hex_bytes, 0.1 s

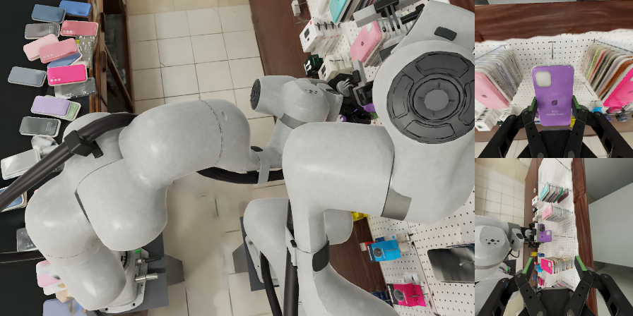R 314 461 314, 42 72 55, 80 -58 15, 91. L 410 746 419, 94 30 15, 15 0 -99, 75. Camera 1423, 7 94 32, 100 -8 0

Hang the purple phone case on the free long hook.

8008008008008008000007FD7FF81B8008008009C7
